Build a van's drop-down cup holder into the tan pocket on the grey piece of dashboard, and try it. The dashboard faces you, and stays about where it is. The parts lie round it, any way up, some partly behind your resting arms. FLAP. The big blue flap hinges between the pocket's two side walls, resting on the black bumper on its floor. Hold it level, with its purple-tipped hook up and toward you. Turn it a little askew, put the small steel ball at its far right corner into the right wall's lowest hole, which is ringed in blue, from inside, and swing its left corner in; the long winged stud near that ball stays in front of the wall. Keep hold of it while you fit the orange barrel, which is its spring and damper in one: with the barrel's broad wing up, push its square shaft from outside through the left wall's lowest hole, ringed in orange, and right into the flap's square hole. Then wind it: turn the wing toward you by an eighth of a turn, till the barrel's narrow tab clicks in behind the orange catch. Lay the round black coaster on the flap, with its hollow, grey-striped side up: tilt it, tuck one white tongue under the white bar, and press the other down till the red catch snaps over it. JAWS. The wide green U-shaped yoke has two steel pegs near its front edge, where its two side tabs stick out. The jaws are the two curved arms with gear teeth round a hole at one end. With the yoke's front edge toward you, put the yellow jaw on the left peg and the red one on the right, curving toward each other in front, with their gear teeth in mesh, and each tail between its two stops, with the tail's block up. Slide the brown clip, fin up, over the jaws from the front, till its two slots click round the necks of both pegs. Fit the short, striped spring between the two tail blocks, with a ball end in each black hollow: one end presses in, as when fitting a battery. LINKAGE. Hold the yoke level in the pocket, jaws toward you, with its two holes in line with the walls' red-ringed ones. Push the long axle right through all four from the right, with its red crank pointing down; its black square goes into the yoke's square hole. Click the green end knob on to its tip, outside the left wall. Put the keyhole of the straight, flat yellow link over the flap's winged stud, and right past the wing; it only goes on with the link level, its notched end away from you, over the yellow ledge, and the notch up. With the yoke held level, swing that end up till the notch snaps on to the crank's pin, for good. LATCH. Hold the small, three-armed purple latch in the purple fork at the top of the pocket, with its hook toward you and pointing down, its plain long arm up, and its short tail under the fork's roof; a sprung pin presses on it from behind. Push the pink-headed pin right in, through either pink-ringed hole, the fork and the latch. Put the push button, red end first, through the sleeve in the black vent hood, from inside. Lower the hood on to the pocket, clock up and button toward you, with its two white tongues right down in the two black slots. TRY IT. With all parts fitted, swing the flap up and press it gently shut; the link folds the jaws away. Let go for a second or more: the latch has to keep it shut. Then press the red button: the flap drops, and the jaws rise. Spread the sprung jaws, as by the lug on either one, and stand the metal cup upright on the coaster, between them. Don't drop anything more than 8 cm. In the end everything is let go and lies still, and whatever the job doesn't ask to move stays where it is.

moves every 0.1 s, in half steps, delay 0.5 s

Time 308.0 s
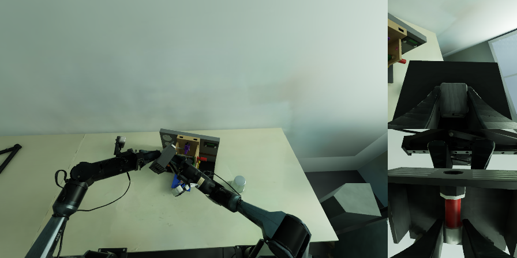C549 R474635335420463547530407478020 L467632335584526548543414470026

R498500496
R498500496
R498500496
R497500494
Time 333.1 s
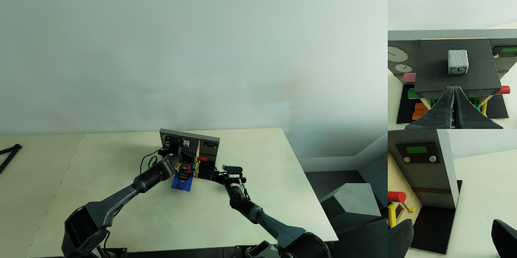C549 R540694352493550586599515500085 L484671362524563573595498470000

R532526477485506495500 L541544468499520486500
R534528476483506496500 L540550464499518486500
R534530476483506496500 L538558462499516486500
R528526477486504497500 L535550464499514486500
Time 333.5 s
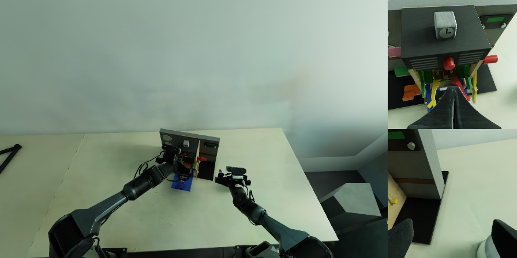C549 R546697350499556583599510495085 L485679354536566566591492458000

R526532477488504497500 L528552463499512486500
R526538477488504497500 L524554459500512484500
R518534480490502501500 L519540468501508486500
R518542482488502501500 L513540467503506486500
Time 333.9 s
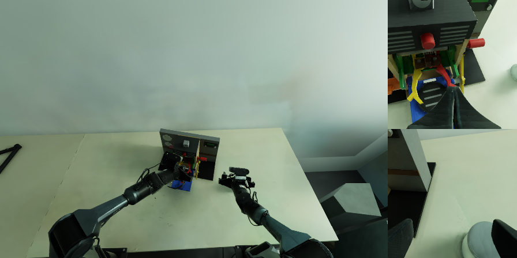C549 R552701348505561579599504490085 L490689349546565561586485450000

R518552482488502501500 L506544465505504485500
R518562480486502501500 L494550462507502487500
R518566480486502501500 L484552461507500489500
R514552482490502501500 L472544467511496491500
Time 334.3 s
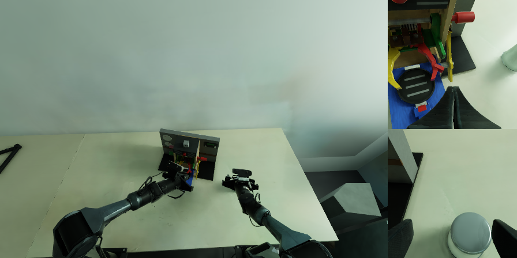C549 R556704346509564576599501487085 L492698343553563557582479446000

R510538485492504503500 L465538469513494493500
R509522489 L451532473518492496500
R507514489 L443526476520490498500
R505510489 L438522480523488504500
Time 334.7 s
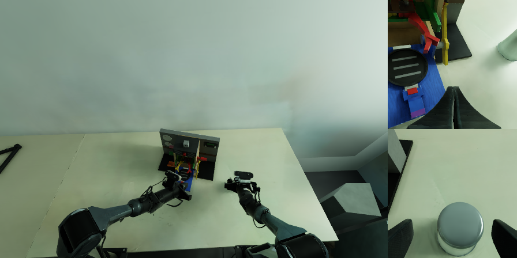C549 R559711345511568572599499486085 L491707337558559556580474445000

R503510490 L438518484525486505500
R503510490 L468528505527486511500
R503510490 L496540523529486513500
R503510490 L517540532526488513500
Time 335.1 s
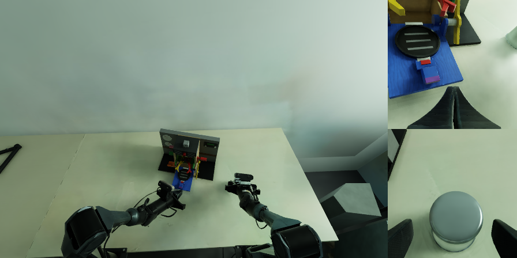C549 R561716344511570570599499486085 L482717331556554563582476448000

R503506492 L526530536523492510500
R502504496 L528522533519494506500
L523514524515498505500
L518504522510498501500
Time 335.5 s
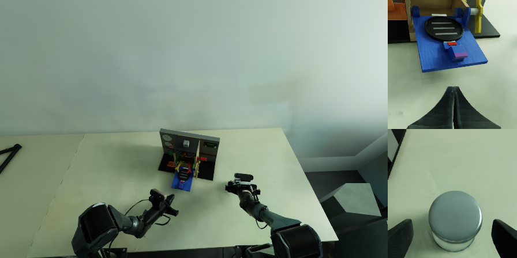C549 R561716344511570570599499486085 L474722329549550572586486452000

L516498522506500499500
L516496522
L514496521
L512500519
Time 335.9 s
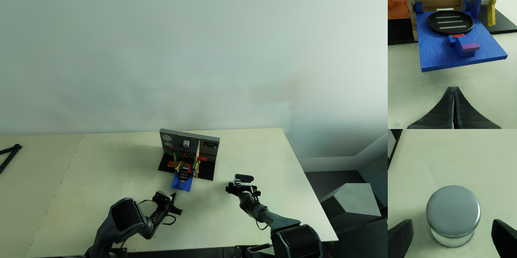C549 R561717343511571569599499485085 L477730335541545580589498455000

L512500515
L513500513
L513500513
L513500509
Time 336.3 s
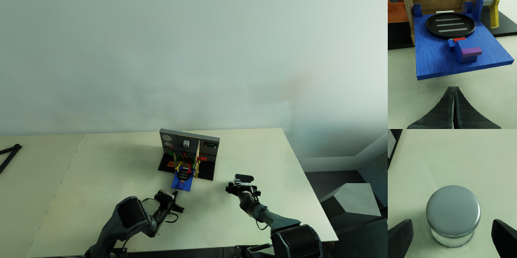C549 R561717343511571569599499485085 L478730338540543581590499456000

L511500505
L510498503
L510498501
L510498501
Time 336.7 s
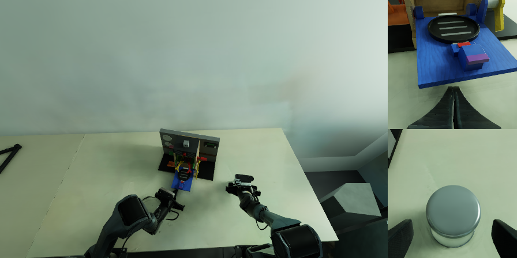C549 R561717343511571569599499485085 L478731340540543581590499457000

L510498501
L508498501
L506498499
hold
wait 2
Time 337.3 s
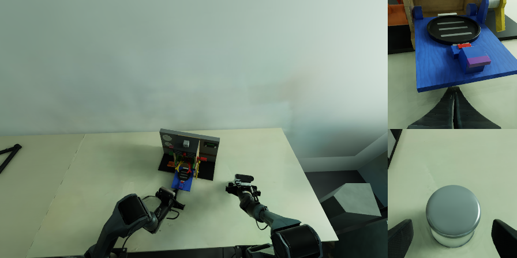C549 R561717343511571569599499485085 L479731341540543581590499456000

R503512510 L502488502
R504522520 L502476504
R505526528 L503456508502500500500
R502522536 L501440512
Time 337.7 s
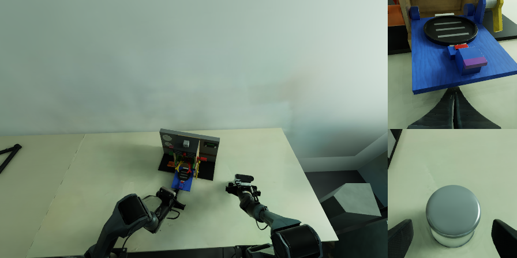C549 R561717343511571569599499485085 L479731341541543581590499455000

R500514538506498499500 L501432514
R500508536506498499500 L500422520506498497500
R501500526506498499500 L501418526508496495500
R500494518506498499500 L501416532508496495500
R497490514506498499500 L502418538506494495500
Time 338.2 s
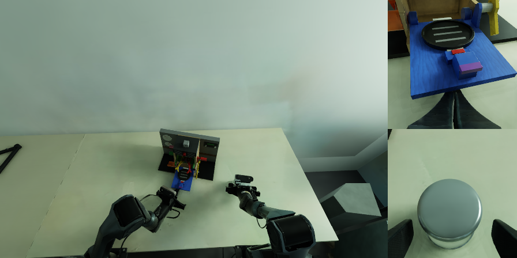C549 R562723344512573567599499484085 L480727341541545579589500454000

R497490514 L502420542506496495500
R497490512 L505424546506496495500
R497492512 L505428548506496495500
R499492510504498500460 L505432550506496495500
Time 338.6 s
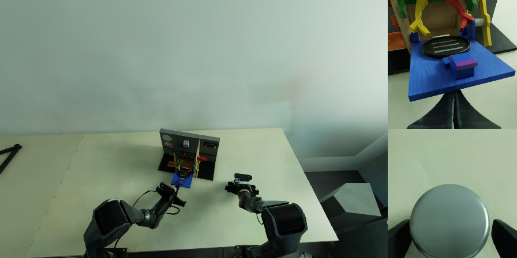C549 R563725347512573568599499484085 L481719342542545579588501453000

R499494506502498500460 L504434554506496495500
R500496504500500500460 L504436560506496495500
R500498502500500500460 L506440562505496493500
R500482500500500500460 L504448560503494494500
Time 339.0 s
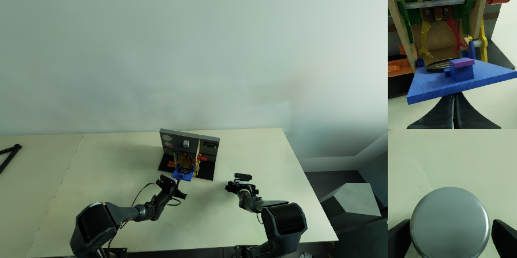C549 R563725348512572568599499484085 L482708348542545579588501453000

R500466498500500500460 L504456556504496496500
R500444498 L503468546504496498500
R500430498 L502478536504496498500
R500446498 L499486530
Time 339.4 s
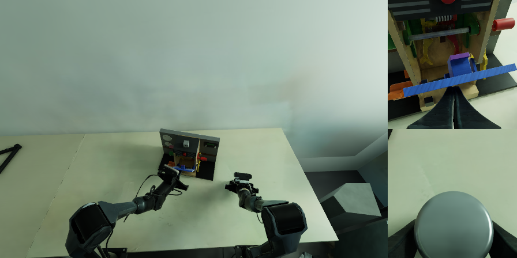C549 R562724349511571569599499485067 L484701356542545579588501453000

R498468498 L499490526
R496486498 L499490526
R496492498 L499490526
R496492500 L499490526
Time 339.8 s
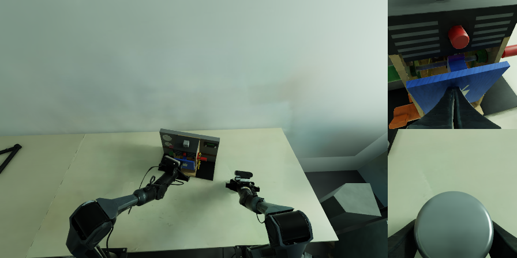C549 R563718349512571569599498485067 L485696363542543580588501453000

R496492500 L499490526
R496492500 L498492520
R496494500 L497494514
L497494514
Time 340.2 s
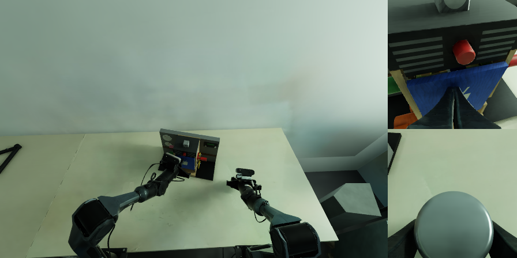C549 R563714349512571569599498484067 L486695366541543580589500454000

L497494514
L497494514
L497494514
L497494514
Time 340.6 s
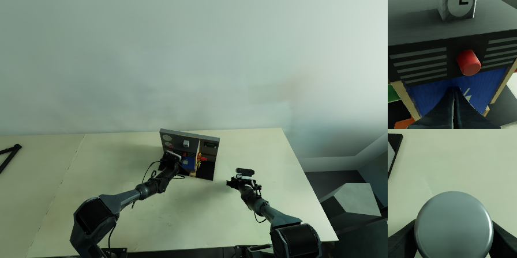C549 R563713349511571569599499485067 L486695368541543580589500454000

L497494514
L497492514
L497492514
L494492501
L493490487
L488490465
L485488449
L490488457
L497478468
L502468476
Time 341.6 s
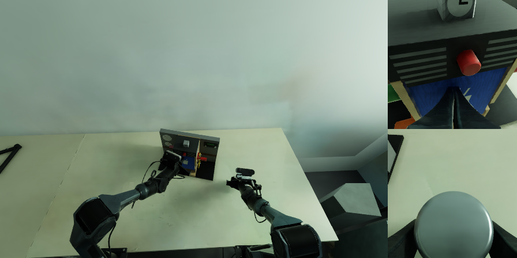C549 R563713349511571570599499485067 L486695368541543580589501454000

L502470482
L505474491
L508478497
L510474501
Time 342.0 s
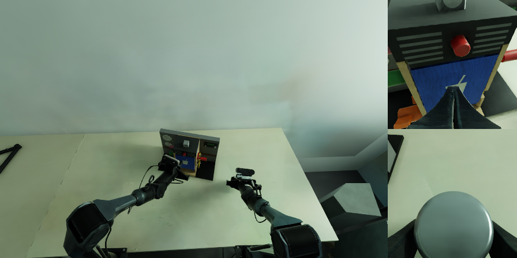C549 R563713349511571570599499485067 L484693361541543580589501454000

L512472501
L512474501
L512476499
L508480497
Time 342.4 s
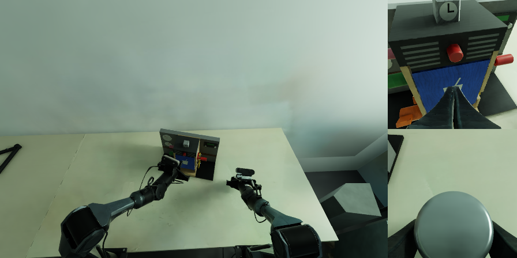C549 R563713349511571570599499485067 L485690360540542581589501455000

L508482497
L508480499
L508484497
L506486495
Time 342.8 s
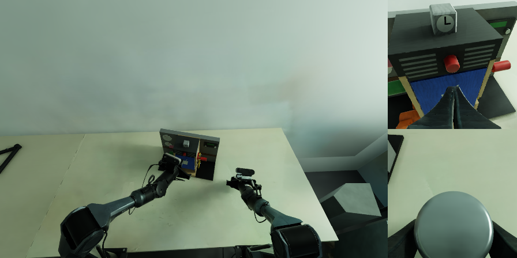C549 R563713349511571570599499485067 L486687361540542581589502455000

L506490495
L506490495
L506490495
L504490496
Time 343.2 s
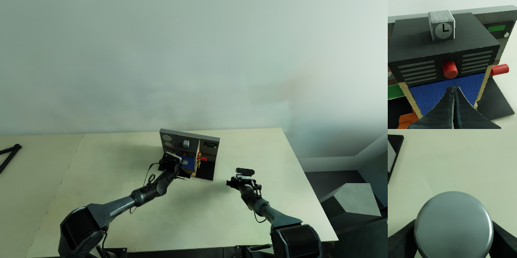C549 R563713349511571570599499485067 L487685361540542581590502456000

L504490498
L502494498
hold
hold
hold
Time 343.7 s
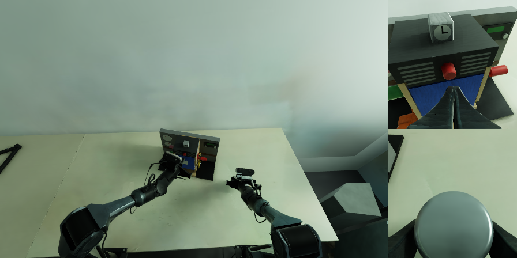C549 R563713349511571570599499485067 L487685361540542581589501455000

hold
R496502500499502506490 L501500510
R490504499497506512490 L502500518
R478508498495510525490 L502500524
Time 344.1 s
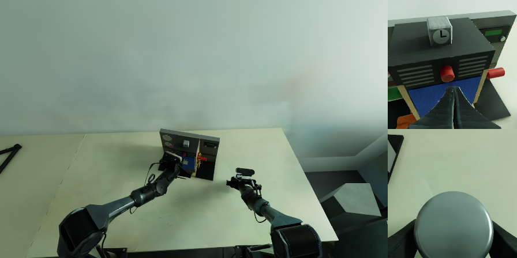C549 R563713349511571570599499485067 L487684361540542581589500455000

R469512495492516535490 L501506528
R461514494490520543490 L499512528
R459516492489520545490 L498512524
R457516490487520548490 L498512518
R455516489485520548490 L495512513
R455516489483522546490 L493512511
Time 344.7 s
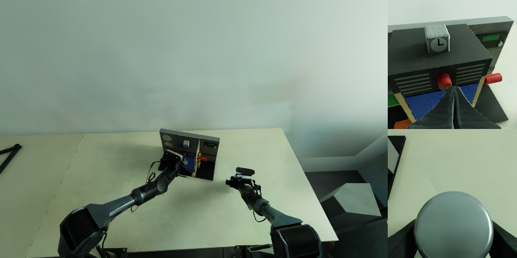C549 R560713349507573568598508481067 L489682363542541581589499455000

R457516488481522546490 L493514511
R458516486478522544490 L493514511
R458516484476522545490 L491512511
R460514482474522541490 L493512509
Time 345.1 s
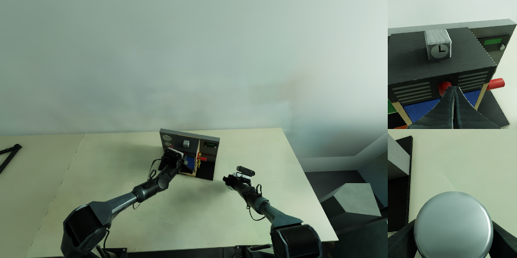C549 R554714348497576565591529471067 L490682365542541581589498455000

R460512482474522539490 L493510507
R462512480472522539490 L491510493
R460510480472520539490 L488510477
R458510478470520539490 L483510455
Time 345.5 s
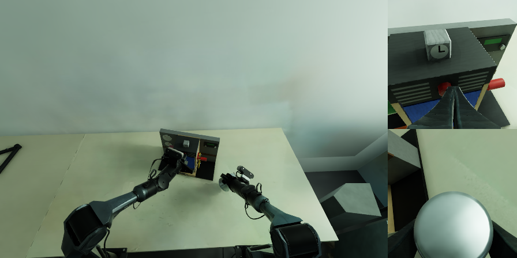C549 R547715347484579559577548458067 L490682365542541581589499455000

R460506478470522539490 L484504439
R474508485477516527490 L495490450
R476506484477516527490 L502482460
R472504483473518529490 L501482468
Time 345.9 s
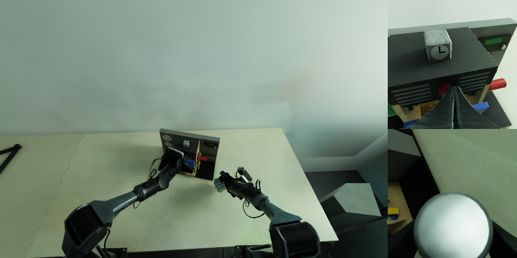C549 R539715344471581551557558441067 L489684365541542581589500454000

R466502479467520534490 L501484474
R468500479467520532490 L502486482
R476502480472516525490 L505486485
R480504484476514519490 L505486487
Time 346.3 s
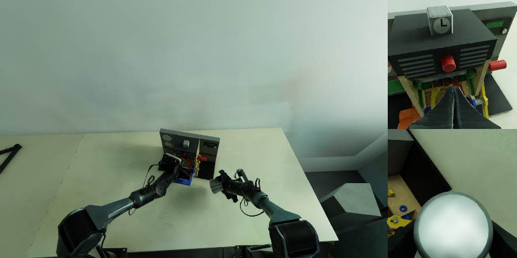C549 R534714342462581545541558430067 L486686359540543581589502455000

R484504486480512516490 L505484487
R484504486480510516490 L505486487
R482504484480508516490 L503488492
R487506487483508514490 L502494496
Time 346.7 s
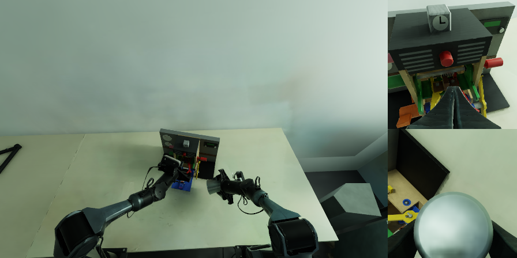C549 R529713340453580538524553419067 L486686357540543581590501456000

R489504489483508512490
R489504489483508512490
R493506491485506510490
R497508490488504505490
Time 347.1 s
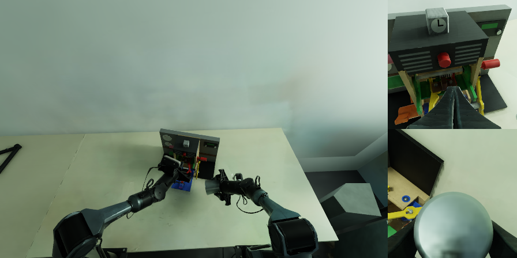C549 R526712338449579534516548414067 L486684356540542581589501455000

R499508494492502503490
R499510494492502503490
R499508494494500501490
R499508494494500501490
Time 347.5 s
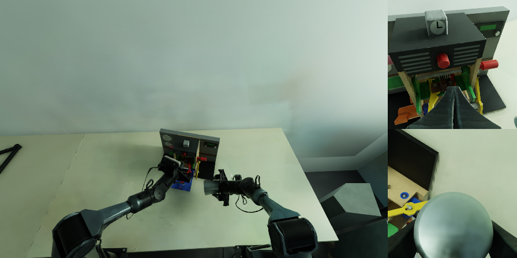C549 R525712337446578532510544411067 L486684355541542581589501455000

R500508496
R500506496
hold
hold
